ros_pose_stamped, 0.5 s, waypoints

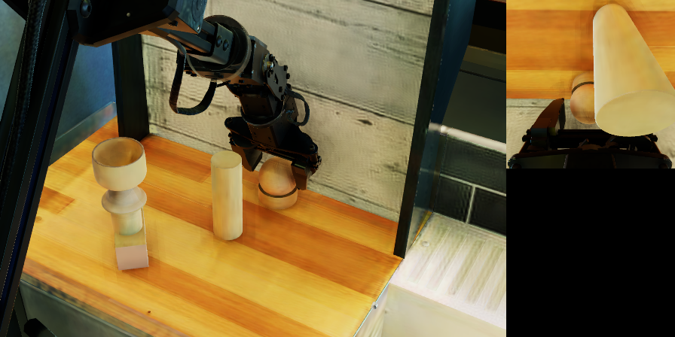R 454 88 41, 40 1 -92, -4 100 0, 55. Camera -100 -238 524, 67 43 -61, 54 -84 0
pose: {position: {x: 0.4541, y: 0.0878, z: 0.0410}, orientation: {x: -0.022, y: 0.979, z: 0.003, w: 0.203}}
gripper: {position: 0.0552}

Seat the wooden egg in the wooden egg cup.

pose: {position: {x: 0.4537, y: 0.0873, z: 0.0351}, orientation: {x: -0.022, y: 0.979, z: 0.003, w: 0.203}}
gripper: {position: 0.0409}
